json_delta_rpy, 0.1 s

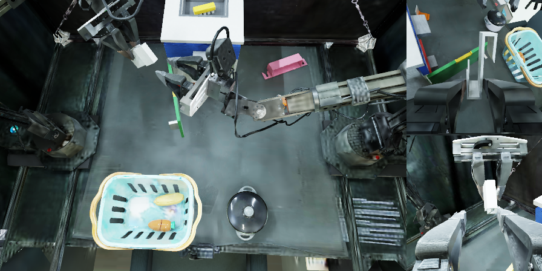R 68 97 336, 47 88 0, 86 -46 -21, 36. L 139 186 296, -45 -53 -72, -88 41 25, 19. Camera -244 3 777, 34 2 -94, 3 -100 -1

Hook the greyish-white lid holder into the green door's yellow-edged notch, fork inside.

{"right": {"position": {"x": -0.1, "y": -0.1, "z": -0.6}, "grip": 0.55}, "left": {"position": {"x": -1.2, "y": -0.9, "z": 2.3}, "rotation": {"roll": -0.5, "pitch": 0.1, "yaw": -0.5}, "grip": 0.01}}
